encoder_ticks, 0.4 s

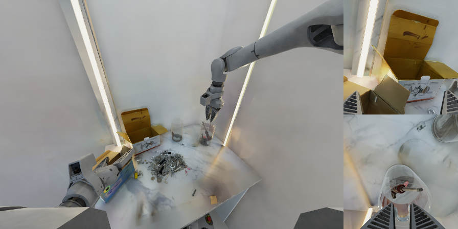R joints 59 -26 -148 -80 37 2 62, 466 -229 222, 13 -6 -99, 86 51 8, 23. L joints 142 -17 -10 -168 -18 30 -10, 211 268 188, 93 2 -37, 14 -94 30, 119. Base. Camera -119 24 603, 86 0 -51, 0 -100 0
2723,1751,366,1141,2471,2069,2749,23,3666,1850,1929,137,1845,2395,1929,119,0,0,2048

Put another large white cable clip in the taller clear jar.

2724,1751,365,1142,2472,2074,2749,38,3666,1850,1929,137,1845,2395,1929,119,0,0,2048
